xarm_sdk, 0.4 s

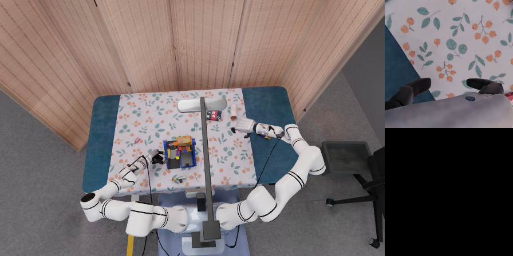R 440 -259 183, -15 12 -98, 53 85 2, 52, tips -10 90 130, -21 132 150, -26 82 95, -39 82 75, -56 86 66. L 354 177 73, -8 -97 -25, 88 5 -48, 12, tips 13 96 110, 38 116 137, 39 81 90, 54 82 79, 65 87 60. Camera -110 31 1359, 46 -1 -89, -7 -100 -2
right.set_servo_cartesian([439.8, -258.7, 183.1, 178.7, -10.9, 148.2])
right.set_gripper_position(437)
right.move_thumb(-10.0, 89.9, 129.8)
right.move_index(-21.3, 131.8, 150.3)
right.move_middle(-26.5, 81.8, 94.8)
right.move_ring(-39.4, 82.2, 75.4)
right.move_little(-56.5, 86.4, 66.4)
left.set_servo_cartesian([354.5, 177.3, 72.7, -117.4, 57.2, 151.7])
left.set_gripper_position(99)
left.move_thumb(13.5, 96.0, 109.7)
left.move_index(37.6, 116.1, 137.1)
left.move_middle(38.9, 81.3, 89.9)
left.move_ring(54.2, 82.1, 78.7)
left.move_little(65.0, 87.1, 60.2)

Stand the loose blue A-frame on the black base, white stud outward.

right.set_servo_cartesian([439.9, -258.9, 183.2, 178.8, -10.9, 148.2])
right.set_gripper_position(415)
right.move_thumb(-10.2, 89.2, 130.6)
left.set_servo_cartesian([355.7, 165.0, 63.5, -115.0, 57.5, 153.7])
left.set_gripper_position(0)
left.move_thumb(13.5, 95.9, 109.9)
left.move_ring(54.2, 82.1, 78.6)
